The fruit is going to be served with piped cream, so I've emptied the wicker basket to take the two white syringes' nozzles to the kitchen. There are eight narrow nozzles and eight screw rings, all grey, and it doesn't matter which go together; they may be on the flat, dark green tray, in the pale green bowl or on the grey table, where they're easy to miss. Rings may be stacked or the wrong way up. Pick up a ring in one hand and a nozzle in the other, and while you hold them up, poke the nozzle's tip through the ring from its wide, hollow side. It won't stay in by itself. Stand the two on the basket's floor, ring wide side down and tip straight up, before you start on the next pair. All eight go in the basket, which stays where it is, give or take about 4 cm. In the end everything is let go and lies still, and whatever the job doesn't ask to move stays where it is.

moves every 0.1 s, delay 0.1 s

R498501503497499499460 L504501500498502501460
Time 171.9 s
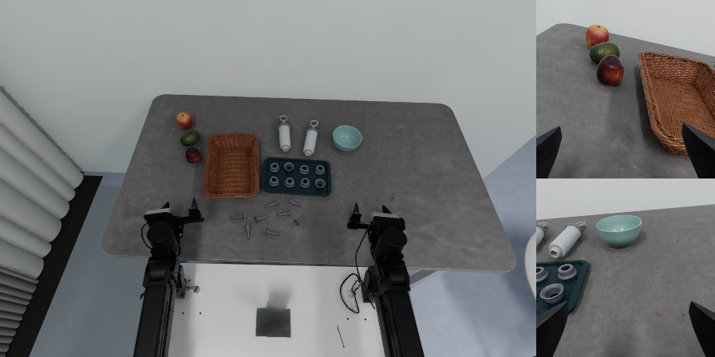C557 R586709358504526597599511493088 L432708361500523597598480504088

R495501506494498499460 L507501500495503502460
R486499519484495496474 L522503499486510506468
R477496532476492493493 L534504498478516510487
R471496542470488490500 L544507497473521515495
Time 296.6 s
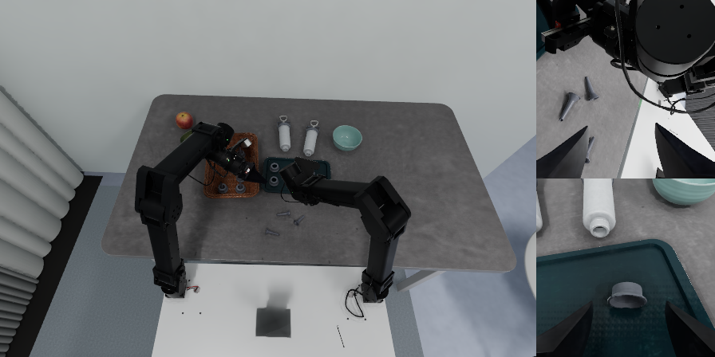C557 R542723397530561574594496465052 L499695371582551474528424441047

L500497499
hold
hold
hold
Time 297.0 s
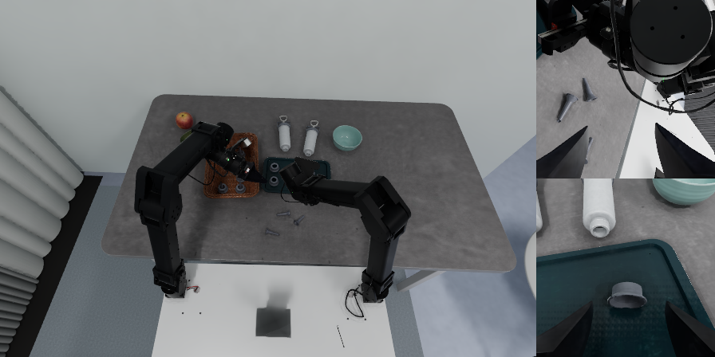C557 R542723397530561574594496465052 L499694371583550474527424441047

R502509504502501506500
R504517508504501513500
R504526513506501518500
R504528517508501519500
R501518513506500512500
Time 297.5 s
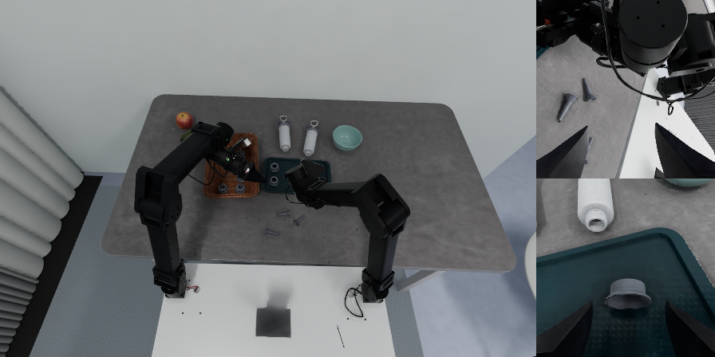C557 R544731400522561576593511464052 L499694371583550474527424441047

R498507508503499506500
R498500504
hold
hold
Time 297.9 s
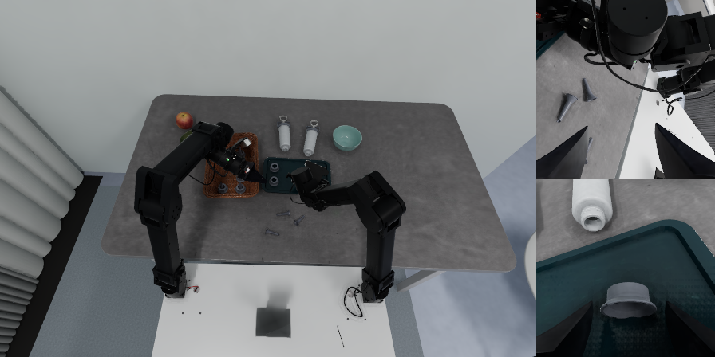C557 R544734403517560578591520464052 L499694371583550474527424441047

hold
hold
hold
hold
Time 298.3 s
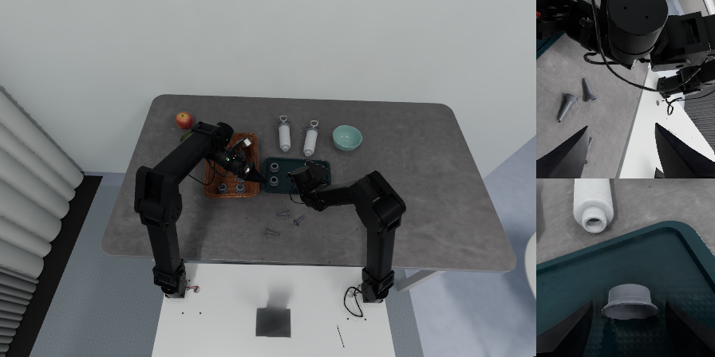C557 R544734403517560578591521464052 L499694371583550474527424441047

R500501499500500499460
R500501499500500499460
R500500499500500500462
R500500500500500500470
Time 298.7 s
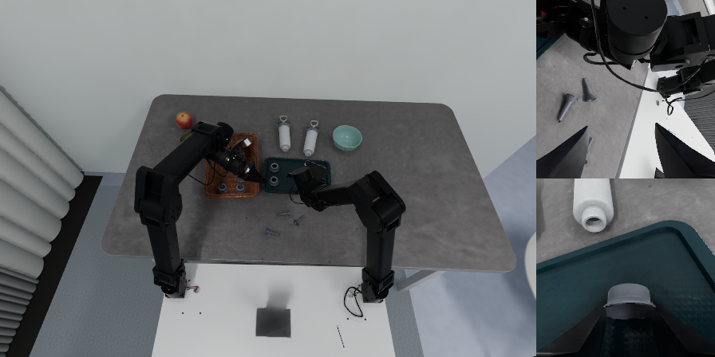C557 R544734403517560578591520465032 L499694371583550474527424441047

R500500499500500500470
R500500499500500500470
R500498498
R499496497
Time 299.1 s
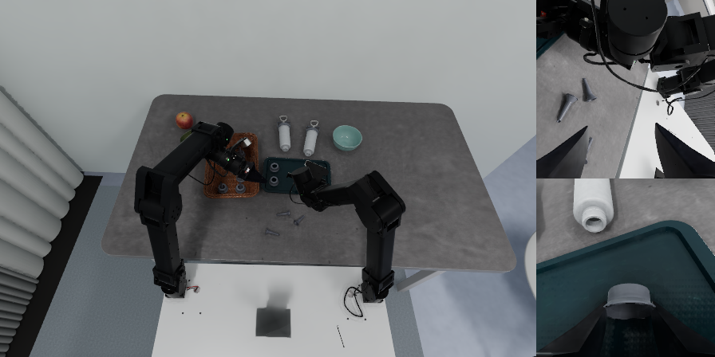C557 R544734403517560578591520465032 L499694371583550474527424441047

R494485490500493499490
R488474483501487499490
R477470477504475499490
R471472473506466498490
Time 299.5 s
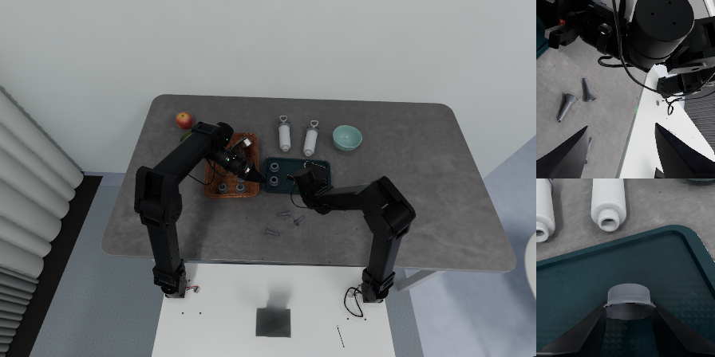C557 R541728398509559580595520475032 L499694371583550474527424441047

R467472473511461496490
R464468474516459495490
R463467473521459494490
R463466473525460494490
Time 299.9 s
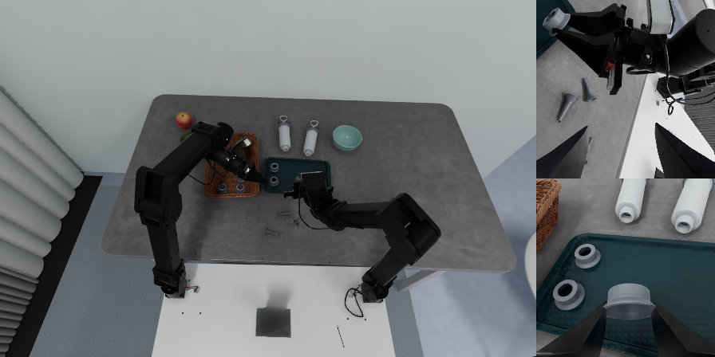C557 R531719387472550582596514524032 L499694371583550474527424441047

R463465472530461493490
R463463471533462493490
R465463471537465494490
R466464470539467495490
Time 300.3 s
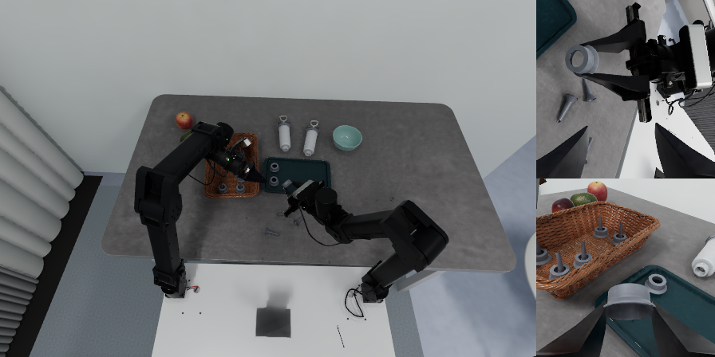C557 R518710377438528574574489566032 L499694371583550474527424441047

R474471476532475497490
R482477482524483498490
R491486490513491500490
R496493495506495500490
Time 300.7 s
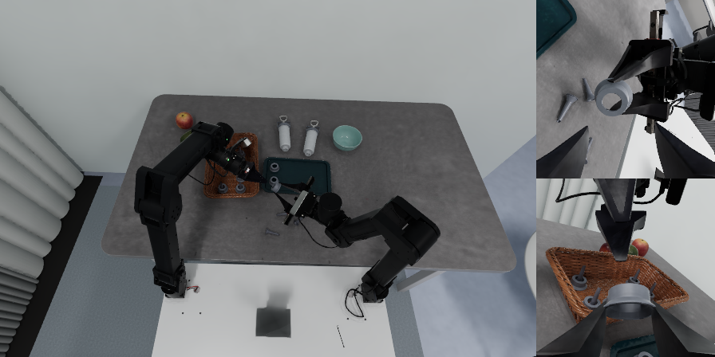C557 R509701370420508560552461576032 L499694371583550474527424441047

R498496498502498501490
R499497499
R499497499
R499497499
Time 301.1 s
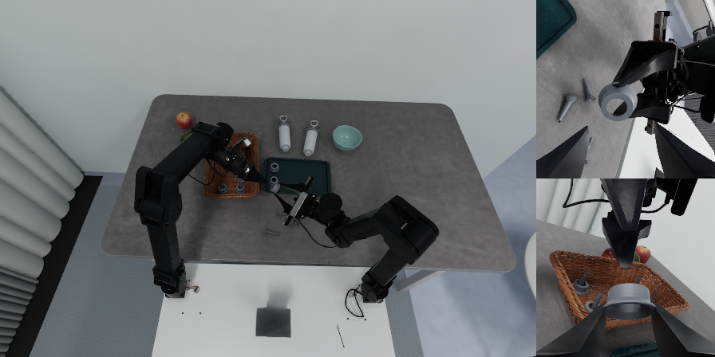C557 R509700369419507558551458576032 L499694371583550474527424441047

R499498499
hold
hold
hold
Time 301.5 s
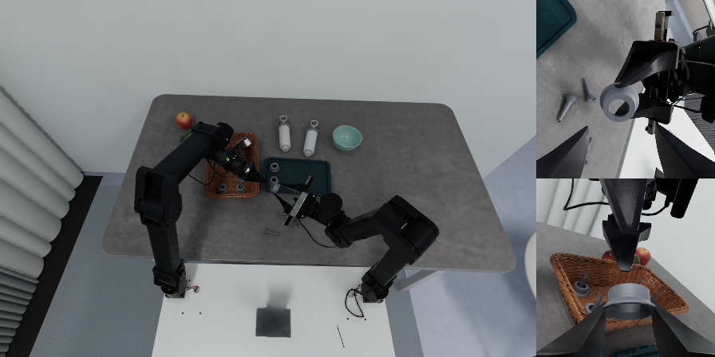C557 R509700369419506558551458576032 L499694371583550474527424441047

L505503500501499499500
L509506499501498498500
L516510498500498497500
L521513497500498496500
L519510498500499497500
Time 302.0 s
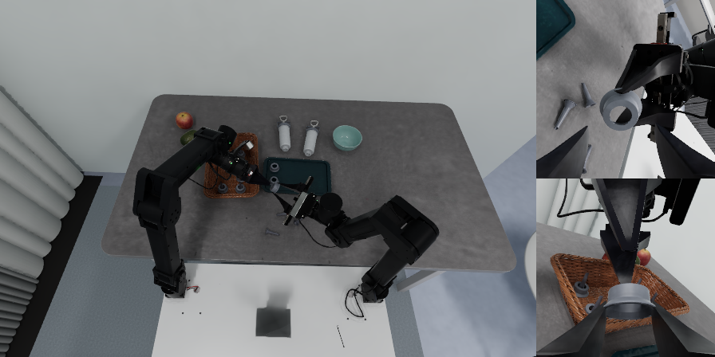C557 R509700369419506558551459576032 L503696369584548476526424441047

L514506500
L507503501
L503503500
L502502500
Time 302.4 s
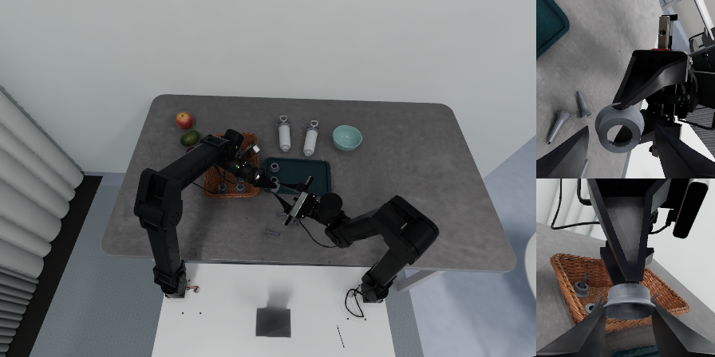C557 R509700369419506558551459576032 L507698369585546476525424440047

L501502500
L501502500
hold
hold
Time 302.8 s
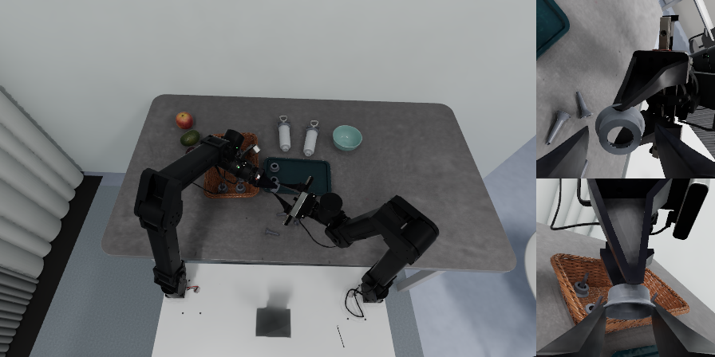C557 R509700369419506558551459576032 L508698369585546476525424441047

L500502500500499500460
L499502499500499500460
L499500500500500500466
L500500500500500500469
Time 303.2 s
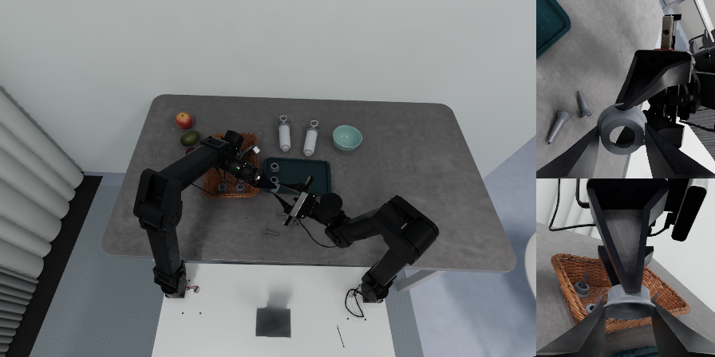C557 R509700369418506557550459576032 L508699369585546477525423441031

L500500500500500500469
L500500500500500500469
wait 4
R500500500500500500518
R500500500500500499518
R500500500500500500515
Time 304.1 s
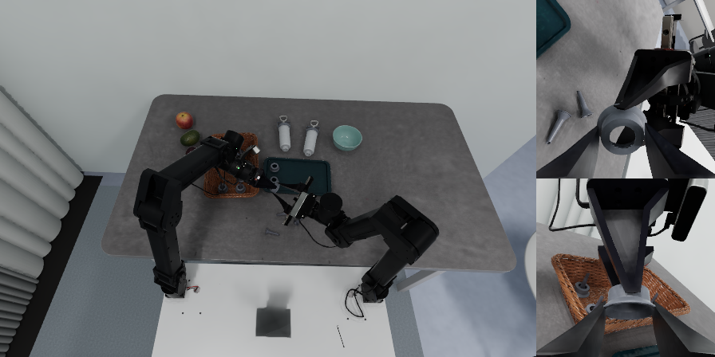C557 R508700369418506557550459576039 L508699369585546477526423441031

hold
hold
hold
hold
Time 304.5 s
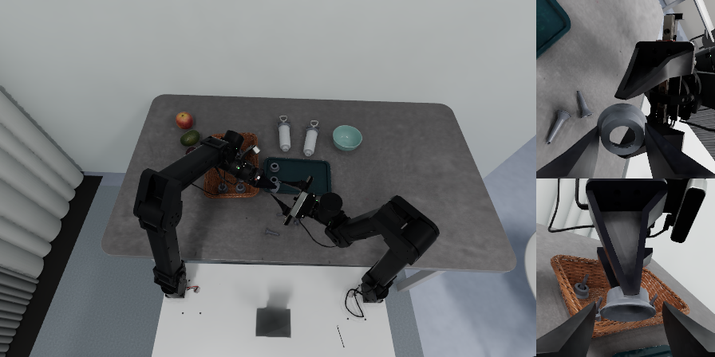C557 R508699369418506557550459576048 L508699369585546477526423441031

R502502499
R504503499
R512510497497501495500 L491496501504502501490
R520515495494501492500 L481492502508503502490
R518521494486502482500 L470492499522508506490
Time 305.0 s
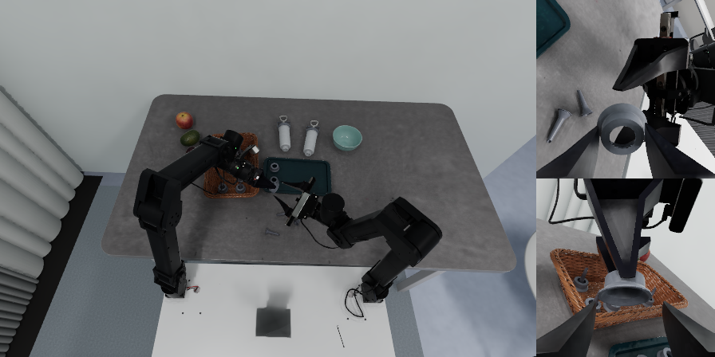C557 R512701369419509559550459576048 L506698369585547477525425439031

R512525494480503474500 L465494493534514510490
R509529495476503466500 L463495490543521514490
R511534494475502462500 L462497489545525517490
R512533492476499460500 L462499489544528519490
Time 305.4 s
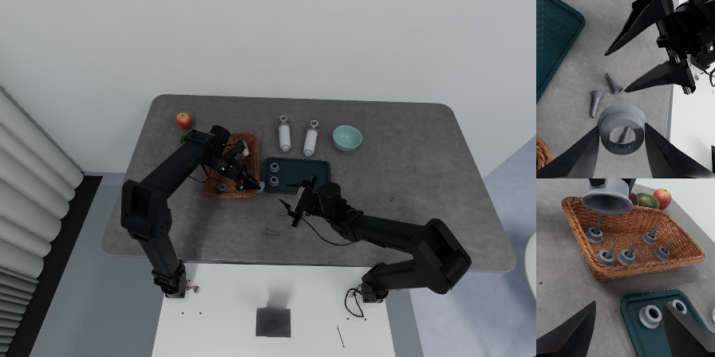C557 R515707368430546555541463583048 L494695367575565486518460410031

R513530491477498460500 L462500489541530521490
R513528491478495459500 L468501490532527519490
R514525490479494459500 L474501491524523516490
R515523489479491459500 L484501494512514510490
